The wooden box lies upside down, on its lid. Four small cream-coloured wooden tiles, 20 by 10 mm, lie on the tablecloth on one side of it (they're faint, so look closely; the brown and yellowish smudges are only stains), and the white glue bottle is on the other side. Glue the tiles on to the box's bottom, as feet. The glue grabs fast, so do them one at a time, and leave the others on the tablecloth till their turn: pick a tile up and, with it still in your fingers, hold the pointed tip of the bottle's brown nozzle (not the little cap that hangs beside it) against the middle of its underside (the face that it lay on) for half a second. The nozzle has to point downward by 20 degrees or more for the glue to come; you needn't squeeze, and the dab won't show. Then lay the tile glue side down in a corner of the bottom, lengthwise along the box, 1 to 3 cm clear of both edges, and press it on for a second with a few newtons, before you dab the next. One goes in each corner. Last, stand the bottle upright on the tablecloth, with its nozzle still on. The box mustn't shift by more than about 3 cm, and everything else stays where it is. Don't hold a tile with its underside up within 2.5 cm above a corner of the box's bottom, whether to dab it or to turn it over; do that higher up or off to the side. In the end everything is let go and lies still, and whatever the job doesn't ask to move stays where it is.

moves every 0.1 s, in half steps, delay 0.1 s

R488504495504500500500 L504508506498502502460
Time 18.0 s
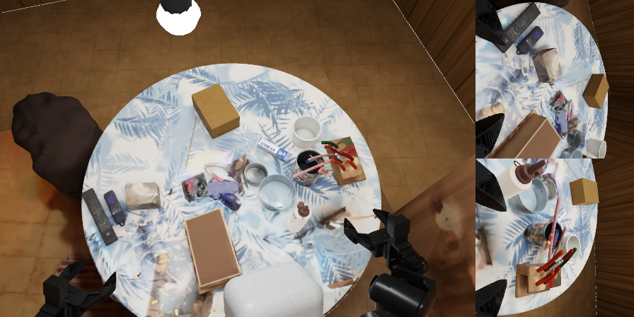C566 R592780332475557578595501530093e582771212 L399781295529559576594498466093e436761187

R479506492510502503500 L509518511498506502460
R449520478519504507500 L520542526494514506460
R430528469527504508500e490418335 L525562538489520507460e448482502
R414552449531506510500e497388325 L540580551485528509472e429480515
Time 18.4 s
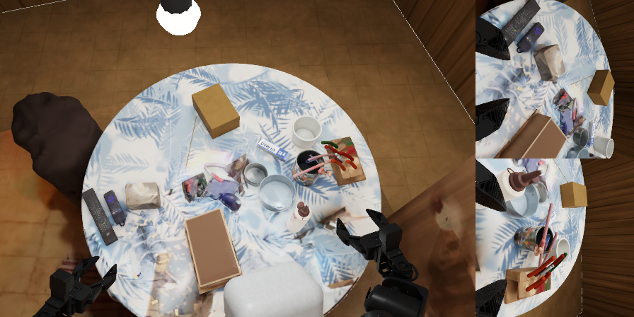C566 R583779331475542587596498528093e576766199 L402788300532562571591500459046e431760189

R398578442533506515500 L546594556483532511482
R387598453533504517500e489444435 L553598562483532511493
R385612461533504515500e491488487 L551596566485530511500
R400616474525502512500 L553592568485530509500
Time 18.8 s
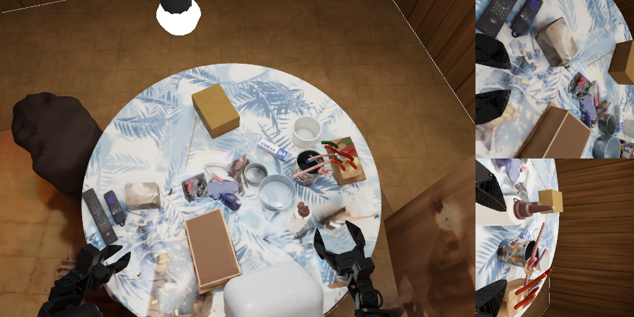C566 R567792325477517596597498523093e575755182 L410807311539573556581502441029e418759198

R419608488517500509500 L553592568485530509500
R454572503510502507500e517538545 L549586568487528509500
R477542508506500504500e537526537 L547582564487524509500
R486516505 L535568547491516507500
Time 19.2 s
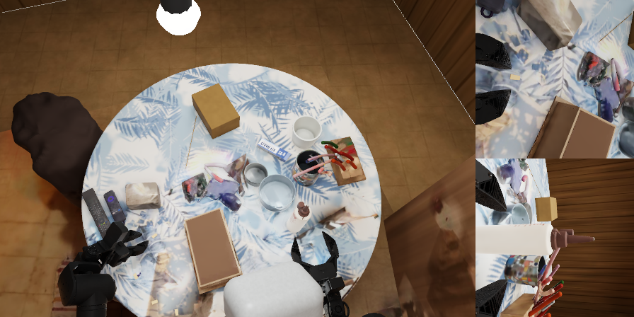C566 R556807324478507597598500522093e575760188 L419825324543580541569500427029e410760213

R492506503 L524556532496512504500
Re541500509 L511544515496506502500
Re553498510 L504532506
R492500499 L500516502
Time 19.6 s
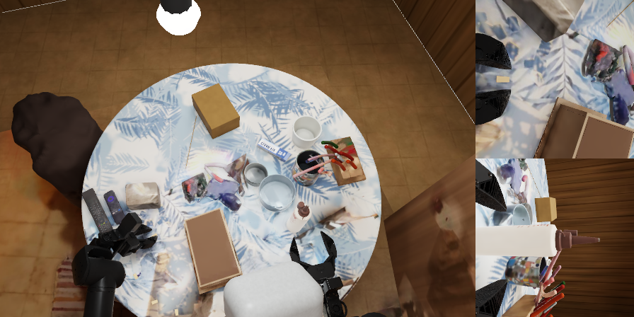C566 R556808324478507597597500522093e580761190 L423833328544582537565500424029e410761222

R492498499 L500506500
hold
hold
hold
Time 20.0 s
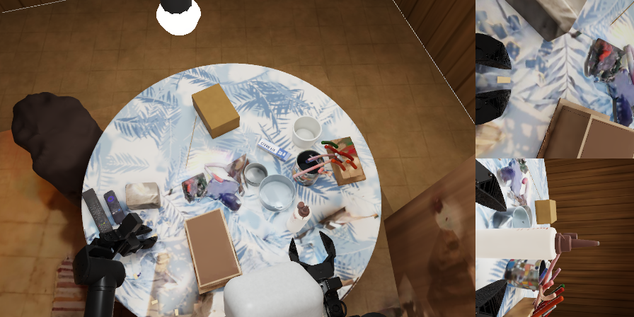C566 R555808324477507597597500523093e582761191 L422834328544582537565499424029e410761222

hold
hold
hold
hold
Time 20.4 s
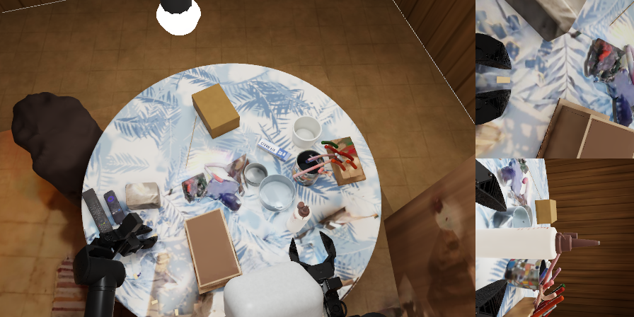C566 R555808324477507597597501523093e583761191 L422834328544582537565500424029e410761223

hold
R497500512 L502512500
R492500521 L502524500
R489500539e525516536 L502528496
R484504551e534520549 L500524498
R480502557 L500518498
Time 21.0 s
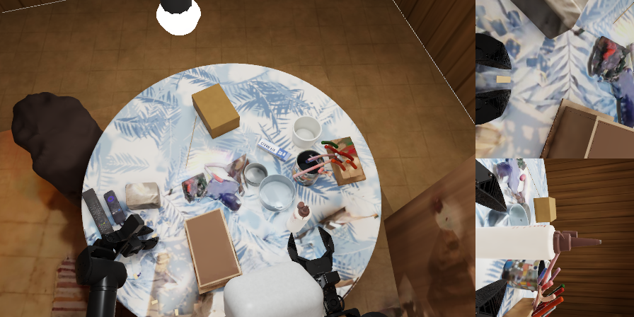C566 R554808330478507597598501522093e585763195 L423838328544582537565500424029e411762223

R482504555 L500514500
R491502545e519516544 L500516496
R491502533e527510540 L499518492
R491504515 L499518490
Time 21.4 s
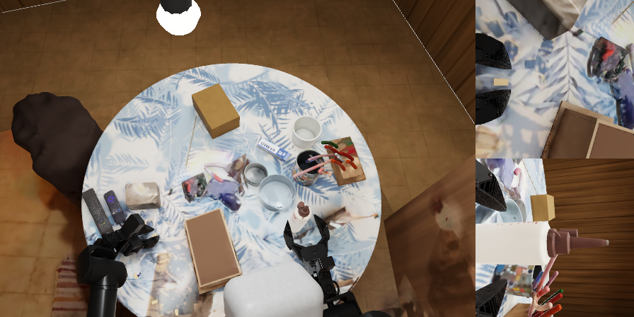C566 R552808340478506597597501522093e588767204 L423838330544581538564501423029e411762224

R494504504 L499518488
R500504500 L499518488
L499518488
L499518488
L499518486
L499518486
L499518486
L499518486
L499516486
L499518486
L499518486
L499518486
R500500500500502498460 L499508486496502500500
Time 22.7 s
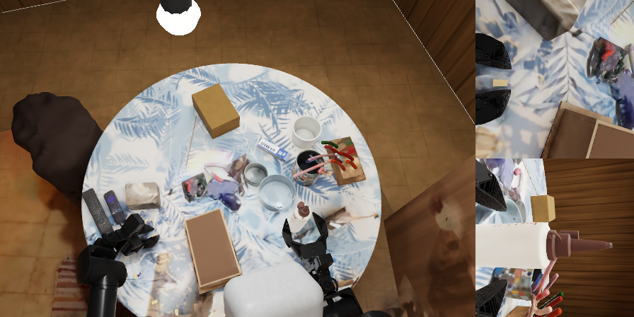C566 R551809341477506597597501523093e590767206 L423838330545581538564501423029e411762224

R500500500500502498460 L499498484
R498498500500500500460 L499500484496502500491
R498498500500500500460e523496510 L497502492498500502491
R500500500500500500460e523496510 L496502496500500502473
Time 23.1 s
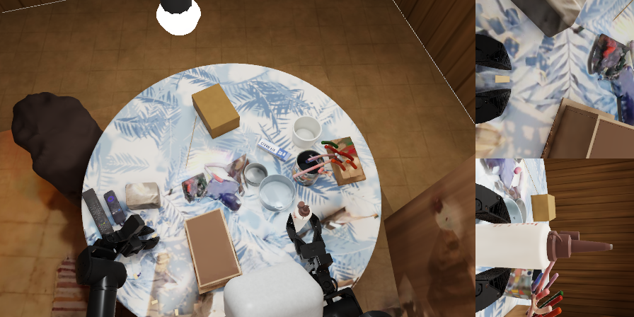C566 R551809341478507597598500522054e590767206 L423838328545581537563500423023e411762223

R498500500500498500460 L496502496500500500477
R500500500500500500460 L496502496498500500486
R500500500500502500460 L496502496498500500492
L496502496500500500492
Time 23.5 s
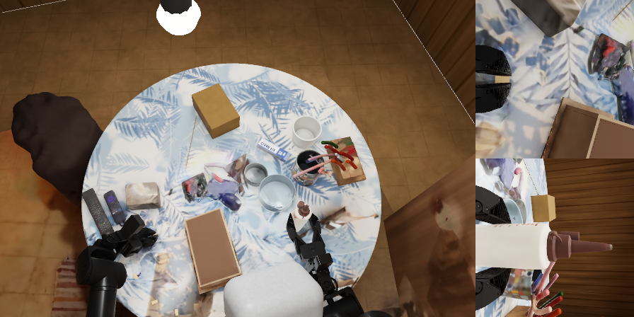C566 R551809341478507597598500522053e592767207 L423838328545582537563500423008e411762223

L498502498500500500492
R500488500 L500492498
R500476500 L500482498
R486454497505500488490 L514466499498498496492
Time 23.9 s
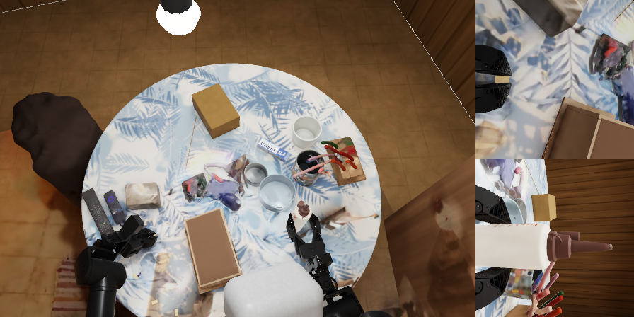C566 R550808341478508597597500522053e593766206 L423838327545582536564499423008e411762223

R476438498510500479490 L524454502499496490492
R472438498514500469490 L542442501499496484492
R474448496515500461490 L552438500498494480492
R480456497515500459490 L566432499496492476492
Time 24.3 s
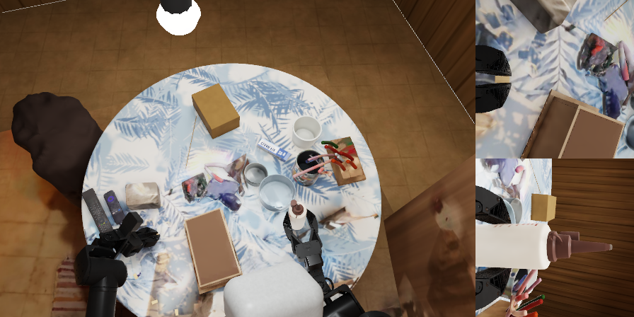C566 R546799340480507598595476521053e595765204 L430828326551578535566490426008e412762222

R484456499515500459490 L574428500496490474492
R486462499515500459490 L578428500496488470492
R486462499515500459490 L578430500494488469492
R488464499515500459490 L576434500494488469492
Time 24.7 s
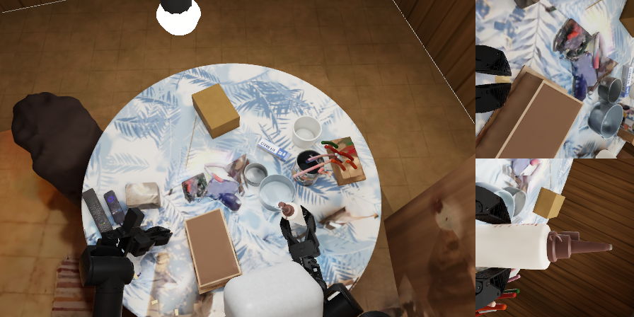C566 R544794340481504598582446518053e597764204 L444816325563569535569472433008e416765221

R488460501515500459490 L576434502496490470492
R488460501515500459490 L572440499496488468492
R486460501517500461490 L570444501494488467492
R486462501517500459490 L568450501494488467492
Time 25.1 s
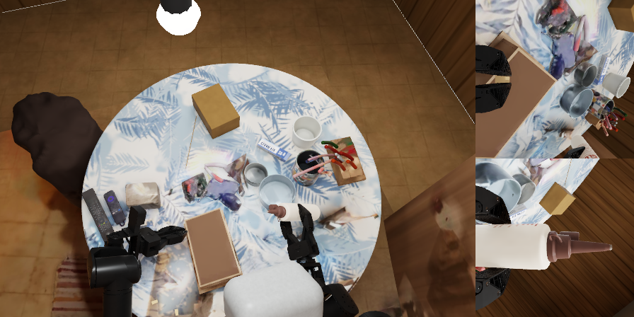C566 R542789339482501598562422512053e598764205 L459805324573556538566453441008e424770222

R486462499515498459490 L566452501494488467492
R484460499515498459490 L562460501494488467492
R486462501515500459490 L558464500494486469492
R484462501515500459490 L556470500494486469492
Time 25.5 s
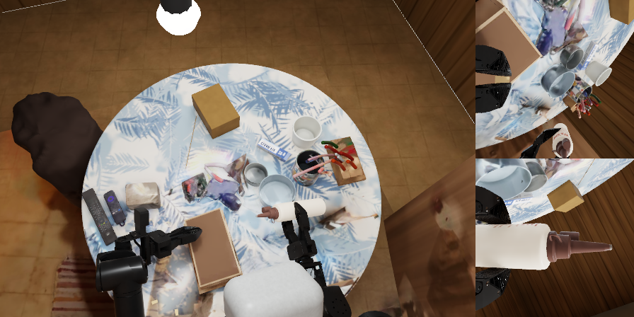C566 R540784339482498598534406505053e599764207 L471798323581542542559436450008e436773222

R486462499517500459490 L556472500494486467492
R486462499517500459490 L552478498492486467492e555508488
R488468501515500457490 L552478498492486467492e553504484
R488466501515498457490 L546482497492486469492
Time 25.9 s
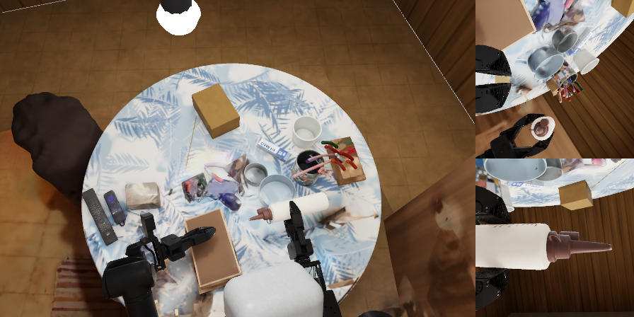C566 R538778339481495598504400495053e599765209 L482793323584526547547422459009e447775220

R488466499515500457490 L550482498492486469492
R490466499515500459490 L550482498492486469492
R488468499515500459490 L542488495490486469492
R492470501515500463490 L540492495490488471492
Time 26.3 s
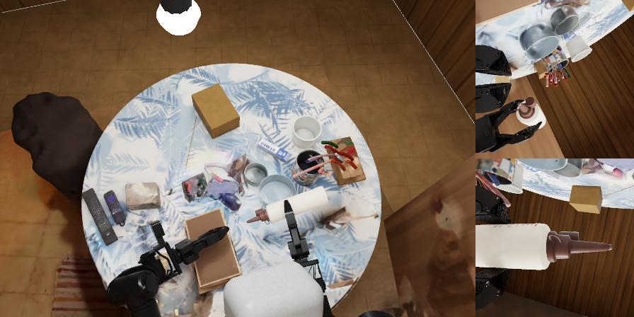C566 R536773338478493597473405487053e601765211 L493788322583509554531411467008e452775214

R492472501512500469490 L541492493492490475492
R494478502510500477490 L538490495494490477492
R496480500507500486490 L533492494494492479492
R498486500504500494490 L524496496495494486492
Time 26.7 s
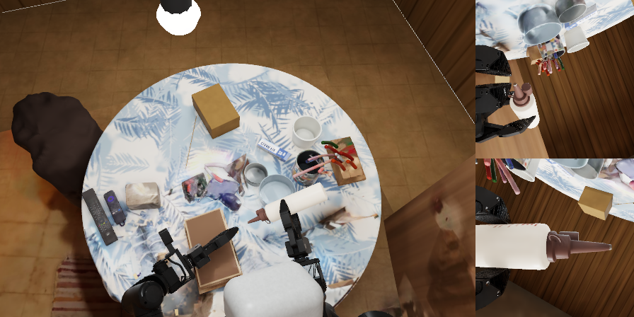C566 R535771338477492597457411482053e602765212 L500787321580499559518405474009e453773208

R498488500 L518496499497496492492
R498488500 L508496501e487496491
R498488500 L502496502e484498495
R500488502
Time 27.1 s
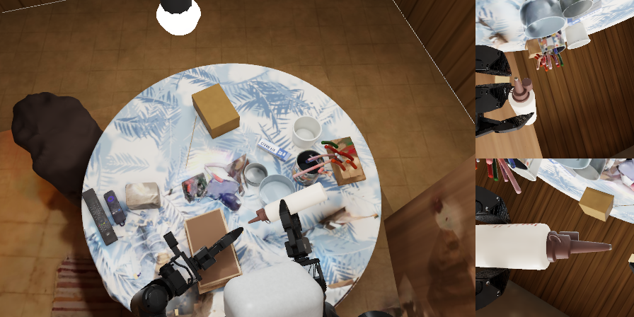C566 R535771338477491597456412482053e602764212 L502786321579497561515404476009e452773205

R500490502
R500494500
hold
hold
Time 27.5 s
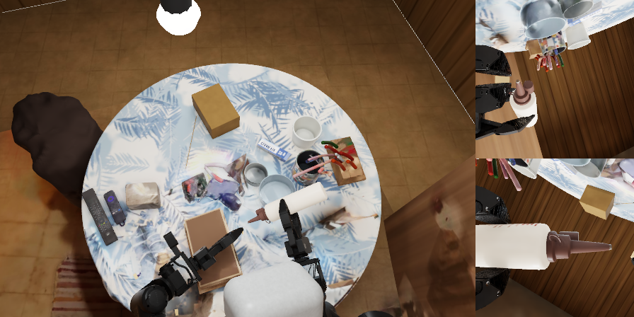C566 R535770338477490597457412481053e602765212 L502786321579497561515404475009e452773205

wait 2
L503496510
L508492523
L514488531e478506522
L516486531e470504524
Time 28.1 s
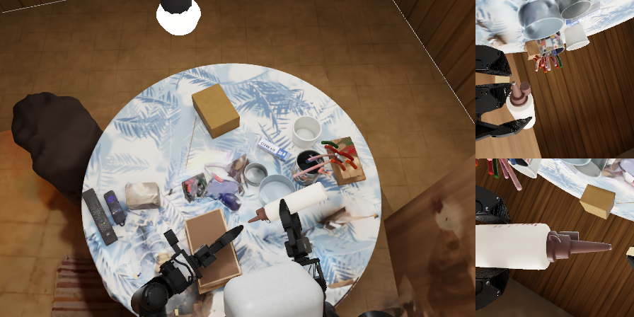C566 R535769338477490597457412481053e602765212 L503785324579497561515404476009e451773207

L515498515
L514498507
L510500503e474496500
L508500505e462496499
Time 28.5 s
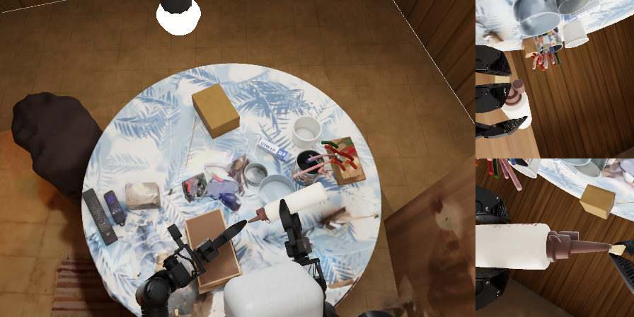C566 R535769338477490597457412481053e602765212 L505784328579496562515404475009e447774209

L508506497
L506504496
L502502496
L502502496
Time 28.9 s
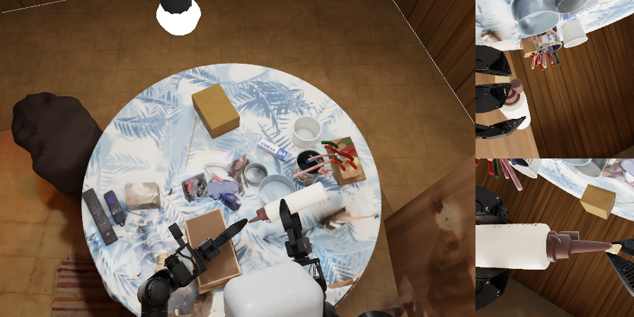C566 R535769338477490597457412481053e602765212 L506784327579497561515404475009e442773209

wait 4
L490498499
L476498498500500504492
L454504503495494516492e449486488
L439508507492490527492e439482483
L441520506491490535492
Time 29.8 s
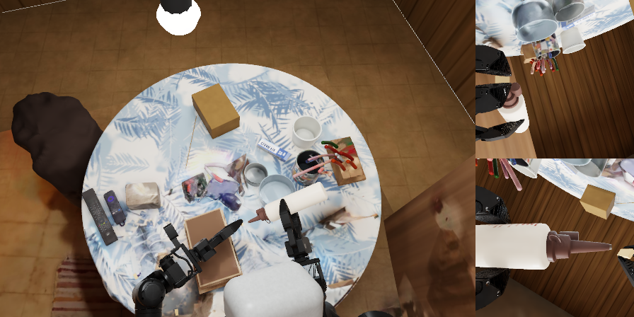C566 R535769338477490597457412481053e602765212 L499786327577507563525405480009e438771208

L445522510489488539492
L447522512489486541492
L449518512491488541492e466488499
L451520510489488541492e464490505
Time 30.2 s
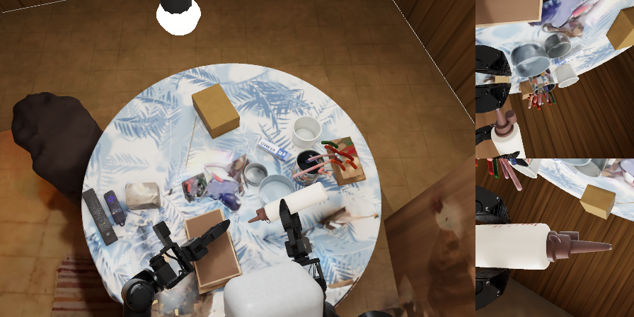C566 R535769338477490597457412481053e602765212 L489792329565535567553416492008e432770207

L455522509489488541492
L459518511489488539492
L457518513489488541492
L457516515489488541492
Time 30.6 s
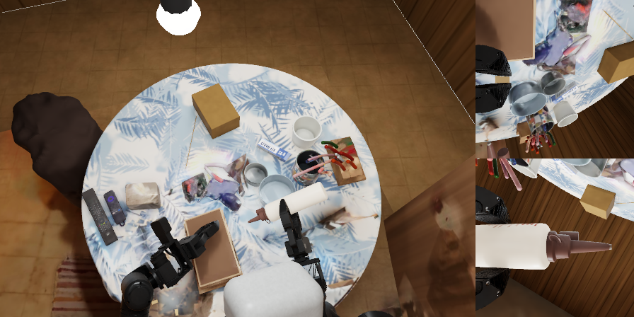C566 R535769338477490597457412481053e602765212 L479799330544559567577436506008e429769210

L461516513491488539492
L461516513491490539492e495506542
L459518513489490539492e496506548
L459518515489488539492
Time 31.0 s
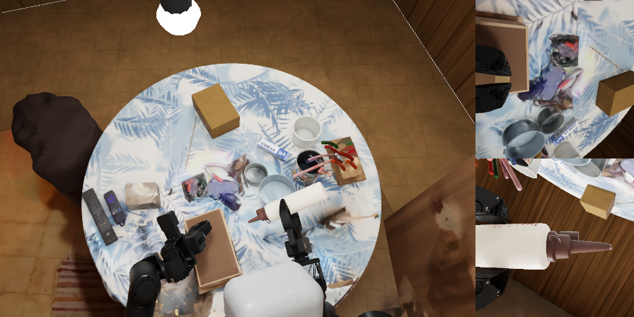C566 R535769338477490597457412481053e602765212 L469804332519574564591462518008e429771218

L461522513487488541492
L467520514489490537492
L469516516491490533492
L477518510492492525492
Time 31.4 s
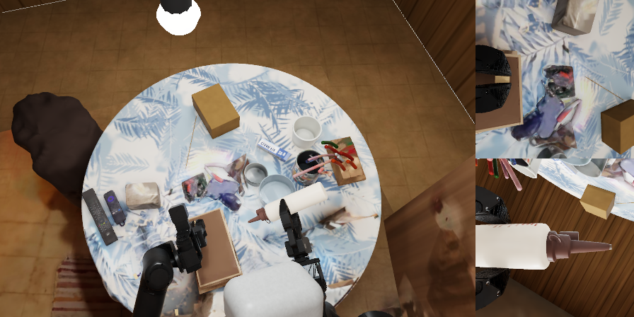C566 R535769338477490597457412481053e602765212 L461809333494581558596488527008e431772226

L487516507495494516492
L494516506497496508492e495498512
L498518504e492498503
L496510504
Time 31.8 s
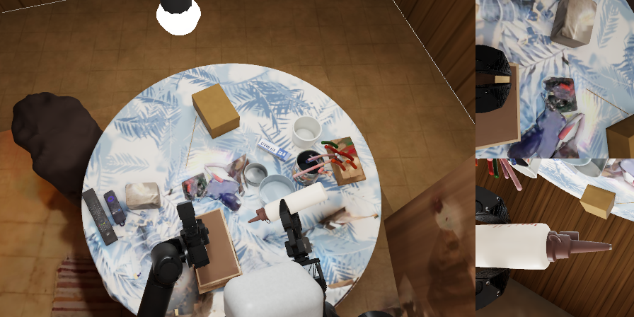C566 R535769338477490597457412481053e602765212 L459813334483582555595499530008e432773230

L496504502
L496500502
L496500502
L496498502
L496498502
hold
L498502500
L498506500
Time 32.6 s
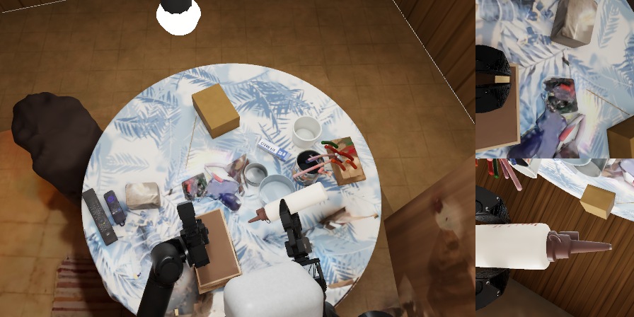C566 R535769338477490597457412481053e602765212 L458814334483582555595499530008e432773229

L500514496
L500518494
L503516492
L500510496
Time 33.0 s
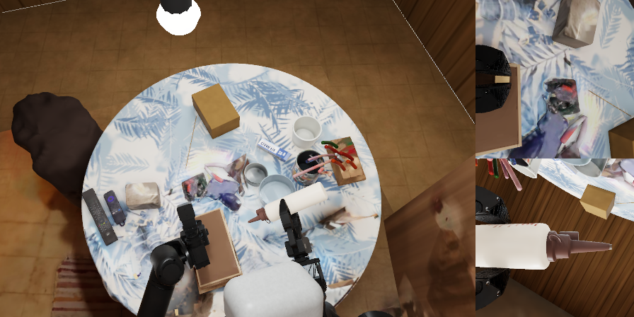C566 R535769338477490597457412481053e602765212 L458816334483582555595499531008e432773228

L500506498
L500504498
L500504496498500502514
L502504496498500502512
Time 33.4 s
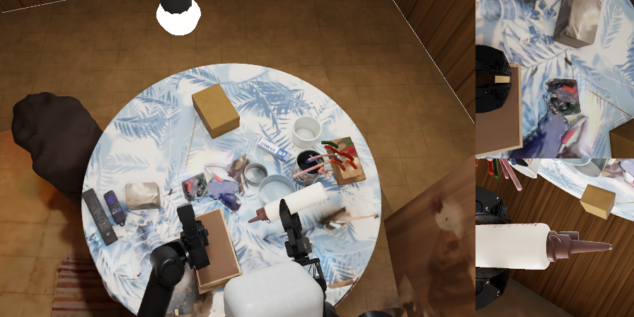C566 R535769338477490597457412481053e602765212 L458817334483581555595499531009e432773228

L502504498500500500510
hold
hold
hold
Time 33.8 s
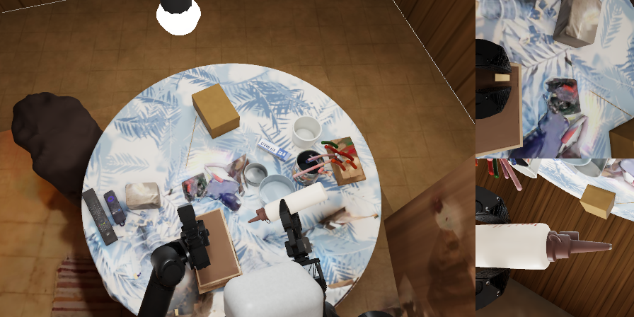C566 R535769338477490597457412481053e602765212 L458817334483581556595499531019e432773228

hold
L498498498
L498494498
L498492498
L500490500
L502490502
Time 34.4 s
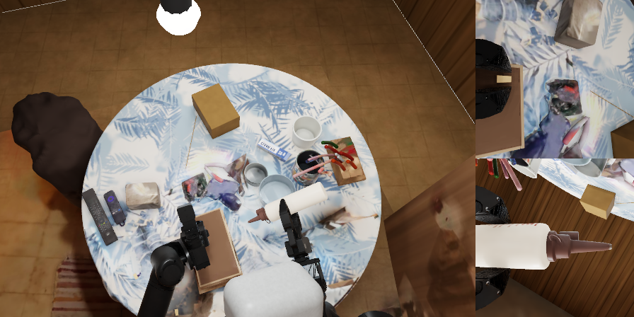C566 R535769338477490597457412481053e602765212 L458816333483582555595500531019e432773228

L502494502
L502494504
L502494504
L502494504
L502496502
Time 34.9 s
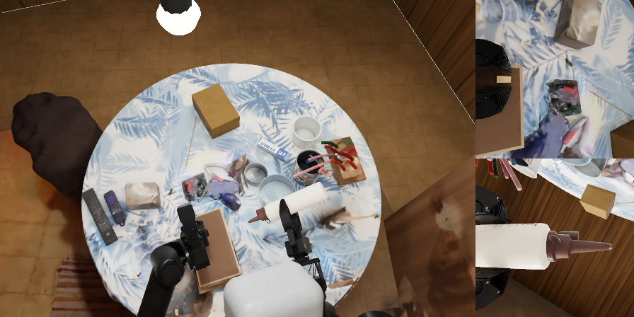C566 R535769338477490597457412481053e602765212 L458816333483582555595500531019e432773228

hold
hold
hold
L500498500500500500480
L500500500500500500480
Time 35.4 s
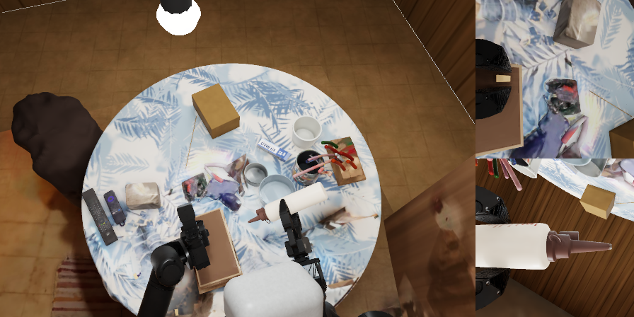C566 R535769338477490597457412481053e602765212 L458816333483582555595499531016e432773228

L500500500500500500487
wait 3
L500502500
L500504500
L500506500
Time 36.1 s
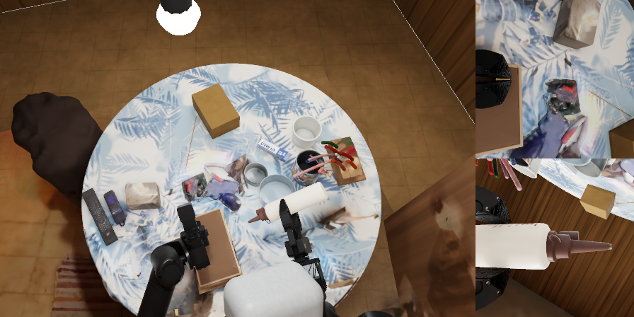C566 R535769338477490597457412481053e602765212 L458816334483581555595499531000e432773228

L498508498
L498510496
L498510496
L498510496
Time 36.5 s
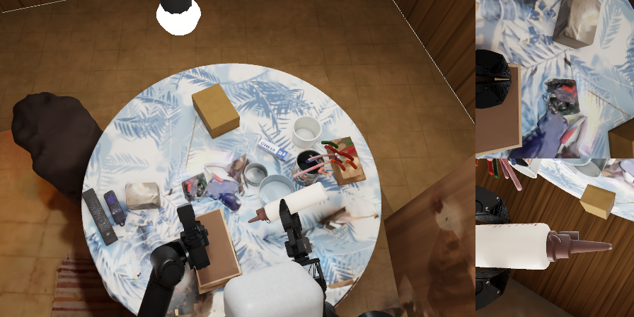C566 R535769338477490597457412481053e602765212 L458816334483581556595499531000e432773228

L498510494
L498508494
L498508494
L498508494
L498508494
L498508496
L498506496
L498506494
L498506494
L498506496
L498508496
L500508494
L498506494
L498506494
L500506494
L500500498
L500494502
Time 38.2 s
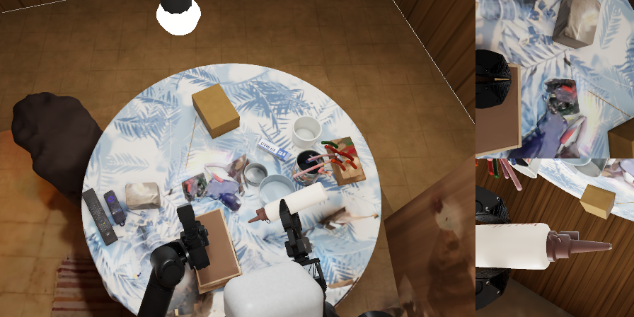C566 R535769338477490597457412481053e602765212 L458816334483581556595499531000e431773228

L494486498498506500536
L486480493500508500536
L462474477502522502530
L449472464502538500512
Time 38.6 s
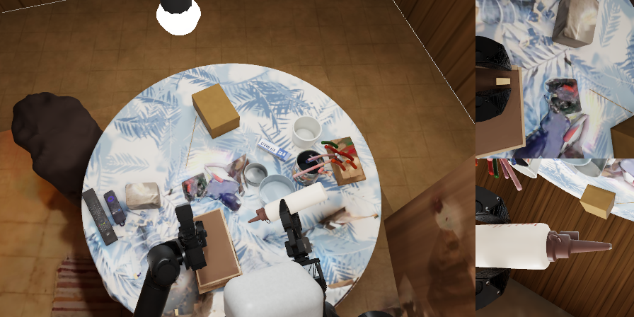C566 R535769338477490597457412481053e602765212 L457814331489582556598498521033e424769226

L423482452502550504500
L416490446502558504500
L412502445502554506500
L437500461502536506500e427414454
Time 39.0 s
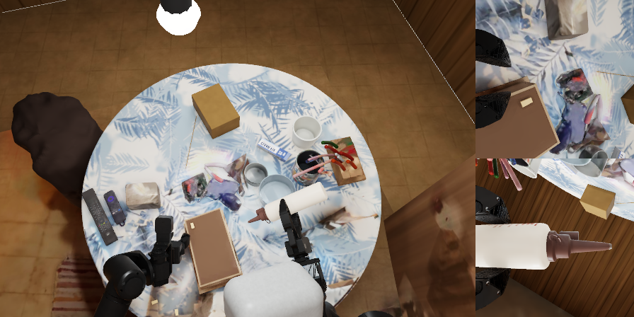C566 R535769338477490597457412481053e602765212 L446812322509581557599497488035e405756218

L445504458500536504500
L466502469500530500500
L439516459500536506500
L462514467500530502500
